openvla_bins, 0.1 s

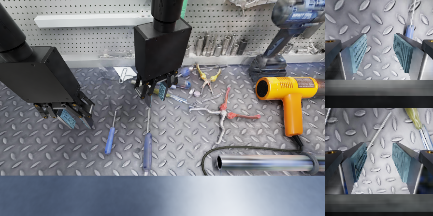R -20 -27 429, -11 53 84, 84 -40 37, 36. L -212 37 398, 1 57 82, 100 -2 0, 38. Base. Head 0 55. Camera 422, -1 -57 -82

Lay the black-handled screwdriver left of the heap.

133 120 134 130 122 116 116 128 128 128 128 128 128 120 128 128 128 128 128
